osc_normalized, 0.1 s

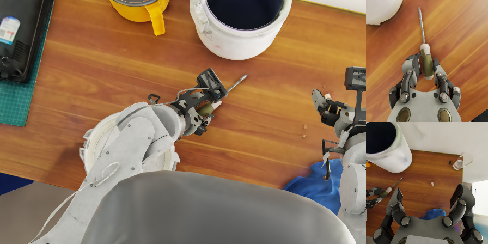R 451 -245 216, 79 11 -60, 14 -99 1, 121. L 396 17 31, 45 -42 -79, -68 -73 0, 28. Camera 177 20 1048, 17 4 -98, 22 -98 0

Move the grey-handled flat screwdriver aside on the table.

[0.000, 0.000, 0.000, 0.000, 0.000, 0.000, -1.00, 0.000, 0.000, 0.000, 0.000, 0.000, 0.000, 1.00]
